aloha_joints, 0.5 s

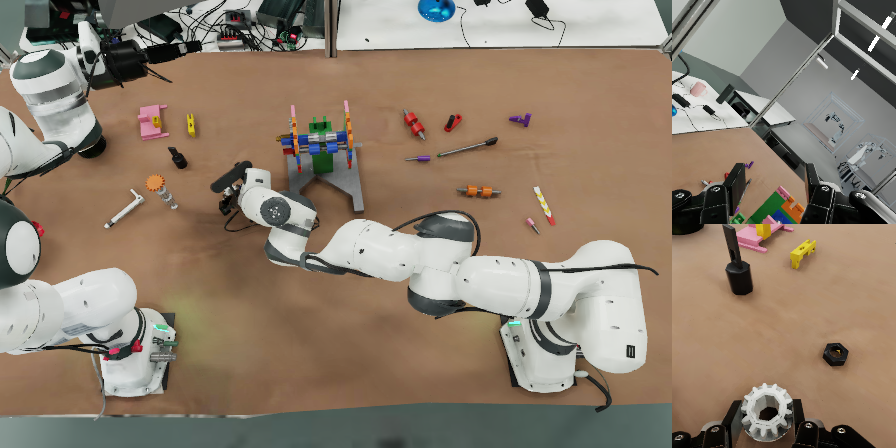R joints -99 -82 147 -48 13 164 33, 413 310 33, 52 50 -70, 68 -73 -1, 45. L joints 20 -15 -19 -135 -99 99 79, 526 294 490, 28 -96 1, -72 -21 67, 48. Camera -177 3 1172, 39 0 -92, -1 -100 0
[0.355, -0.254, -0.326, -2.355, -1.732, 1.726, 1.386, 0.57, -1.729, -1.430, 2.567, -0.835, 0.226, 2.863, 0.577, 0.53]

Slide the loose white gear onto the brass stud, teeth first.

[0.355, -0.254, -0.326, -2.355, -1.732, 1.726, 1.386, 0.57, -1.658, -1.212, 2.571, -1.071, 0.228, 2.871, 0.510, 0.05]
